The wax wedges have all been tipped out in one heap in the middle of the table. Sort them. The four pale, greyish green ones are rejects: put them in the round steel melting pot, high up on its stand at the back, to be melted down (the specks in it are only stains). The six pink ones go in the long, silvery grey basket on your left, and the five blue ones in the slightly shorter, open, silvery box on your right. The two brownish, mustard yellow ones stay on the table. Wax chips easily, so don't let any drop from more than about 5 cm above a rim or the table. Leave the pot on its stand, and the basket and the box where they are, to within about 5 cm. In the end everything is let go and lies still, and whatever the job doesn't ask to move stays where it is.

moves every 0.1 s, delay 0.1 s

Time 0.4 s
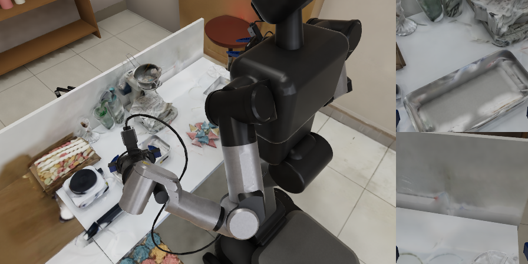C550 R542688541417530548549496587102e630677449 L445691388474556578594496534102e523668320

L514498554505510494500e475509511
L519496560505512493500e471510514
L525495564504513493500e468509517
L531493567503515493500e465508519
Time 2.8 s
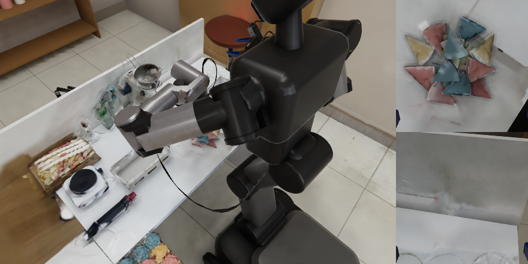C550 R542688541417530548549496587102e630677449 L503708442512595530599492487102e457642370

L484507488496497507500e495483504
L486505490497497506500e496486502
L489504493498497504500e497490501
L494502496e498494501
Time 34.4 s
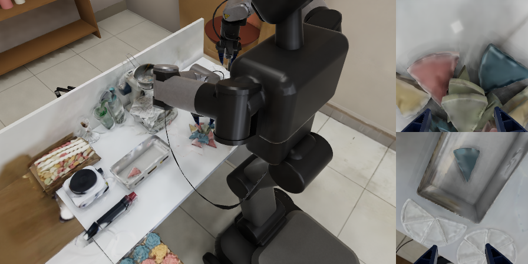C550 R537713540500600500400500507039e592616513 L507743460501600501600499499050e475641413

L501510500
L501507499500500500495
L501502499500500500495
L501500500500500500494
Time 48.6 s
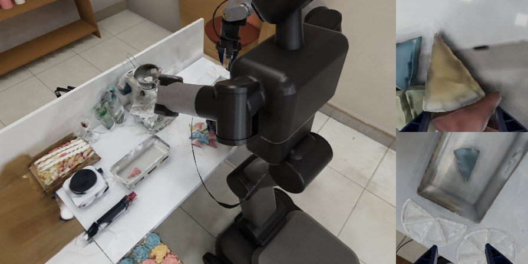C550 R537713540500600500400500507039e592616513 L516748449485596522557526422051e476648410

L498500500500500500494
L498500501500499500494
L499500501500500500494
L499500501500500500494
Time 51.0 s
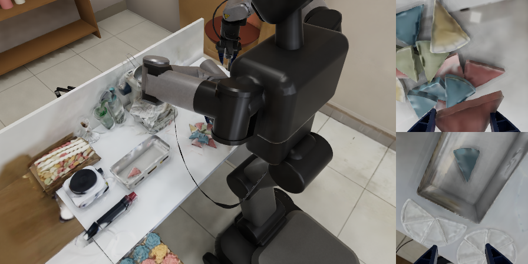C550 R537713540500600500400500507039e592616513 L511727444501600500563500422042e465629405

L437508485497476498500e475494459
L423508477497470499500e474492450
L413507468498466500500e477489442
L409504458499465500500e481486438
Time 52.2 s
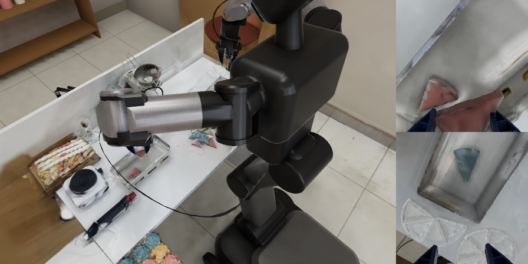C550 R537713540500600500400500507039e592616513 L440728408499600500600501507042e453617359

hold
hold
L500506500
L500512500
L501515500
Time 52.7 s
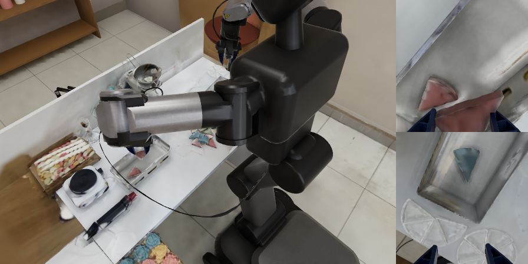C550 R537713540500600500400500507039e592616513 L440730409499600501600501507042e453618359

L501513498
L500514498
L500515499
L501516498
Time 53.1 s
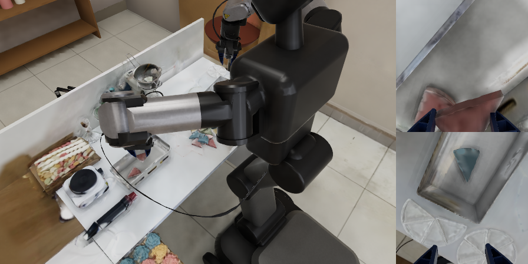C550 R537713540500600500400500507039e592616513 L440735409499600501600501507042e453621361

L501516498
L500516498
L500510499
L500510498
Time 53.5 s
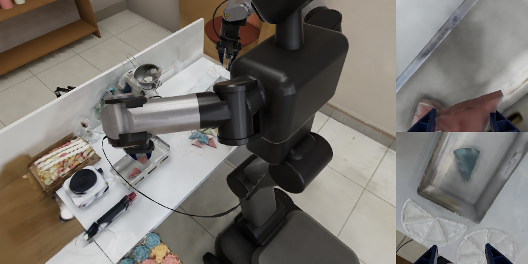C550 R537713540500600500400500507039e592616513 L440740408499600501600501507042e453625363

L500513499
L501516498
L501510498
L500504498500500500514
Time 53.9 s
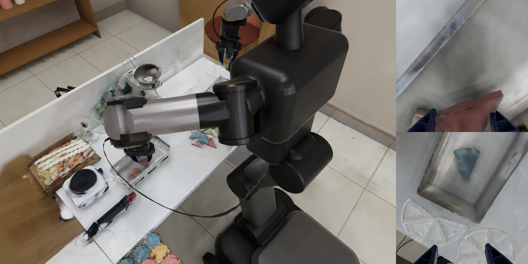C550 R537713540500600500400500507039e592616513 L440745408499600501600501507042e454627364

L500501499500500500511
L500501499500500500506
hold
hold
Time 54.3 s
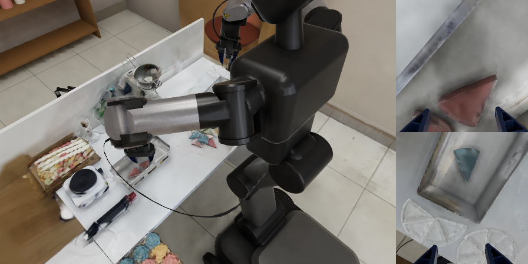C550 R537713540500600500400500507039e592616513 L441745408499600501600500507052e454627364

hold
L499486499
L499472499
L505457496
L512449492
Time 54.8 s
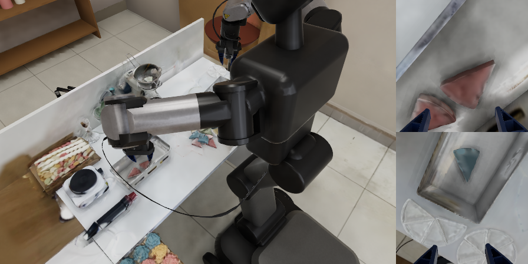C550 R537713540500600500400500507039e592616513 L442736406500600500600500507052e454621359

L517451484
L520456481
L513475489
L503491500
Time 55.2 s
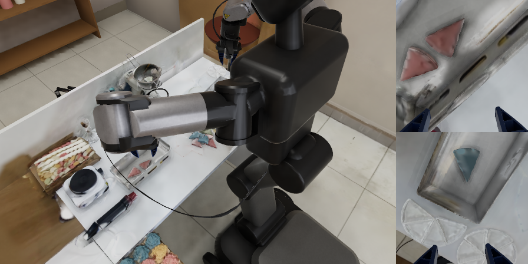C550 R537713540500600500400500507039e592616513 L448720399500600500600500507052e456611350

L500498503
L500499502
L500499502
L500499502
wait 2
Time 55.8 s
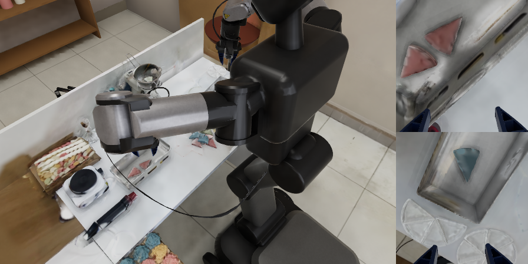C550 R537713540500600500400500507039e592616513 L448719400499600501600500507052e456610349

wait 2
R495502494500497500500e496501499
R481508476499492499500e485505498
R464515450499484498500e470510494
R451520425499476497500e458513489
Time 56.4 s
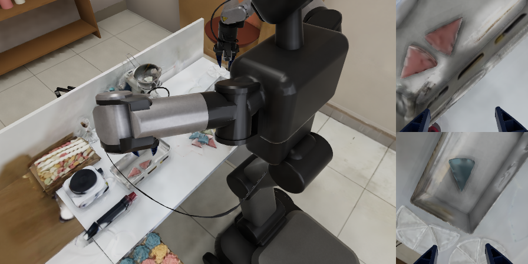C550 R530716531501600500400501497039e585618511 L448719400499600501600501507052e456610349

R447522405499471498500e449515483
R450521392499468499500e446515477
R459518384499465500500e445514471
R471514383499466501500e448513466
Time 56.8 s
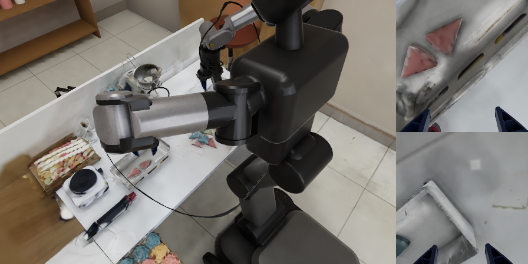C550 R510724489503600500411503454039e566623503 L448719400499600501600501507052e456610349

R483510390499469501500e455511464
R494507405499473501500e463509466
R501504428500479502500e473506472
R503502457500487501500e485503483
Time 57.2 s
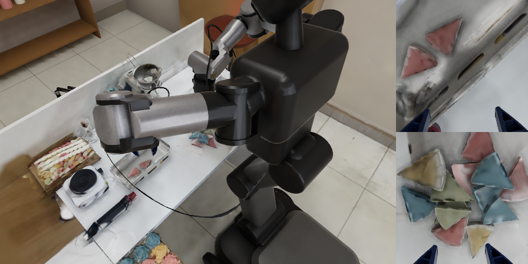C550 R506727451500600500434500425039e552627491 L448719400499600501600501507052e456610349

R502501483500494500500e494501493
R501501498
hold
hold
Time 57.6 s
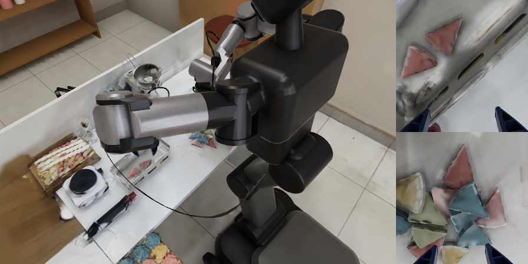C550 R507728447500600500438500422039e549628488 L448719400499600501600501507052e456610349

hold
hold
R501512497500498500516
R502524494500496500516
R506533491499494500509
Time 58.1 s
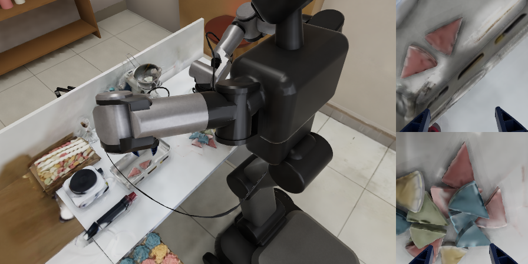C550 R507732446500600500440500420054e549630487 L448719400499600501600501507052e456610349

R506536492499493500500
R505526495500496499500
R503520497
R500519498
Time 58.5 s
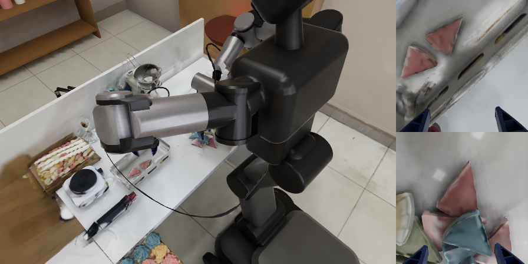C550 R508743444500600500445500416054e549637484 L448719400499600501600501507052e456610349

R502518498e505519495
R501514498e506518497
R501508497499501499495
R500502498499500500495
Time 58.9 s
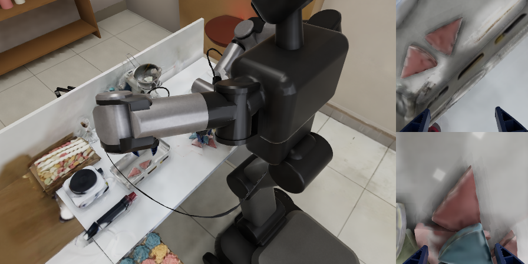C550 R508748444500600501446501416053e550642482 L448719400499600501600501507052e456610349

R500500499499500500494
R501500498500500500494
R500500499500501500494
R500500499500500500494
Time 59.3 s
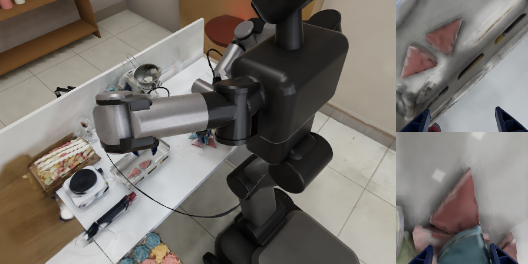C550 R508748444500600500446500416044e550642482 L448719400499600501600501507052e456610349

R500500499500500500494
R500500499500500500494
R500500499500500500494
R500500500500500500495
